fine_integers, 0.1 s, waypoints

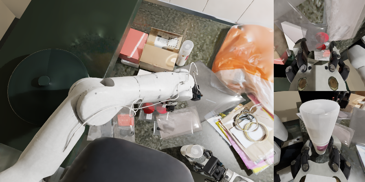R 244 -237 97, 40 89 -23, 91 -41 0, 55. L 425 -86 105, 0 1 -100, -94 -34 0, 71. Camera 184 -8 987, 27 8 -96, 29 -96 0
24360,-23655,9718,-17132,-11054,-13572,5451,42539,-8628,10456,-25701,18023,113,7124

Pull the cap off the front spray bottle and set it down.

24385,-23699,9742,-17147,-11074,-13576,1394,42037,-9020,10465,-25667,18505,-346,7224
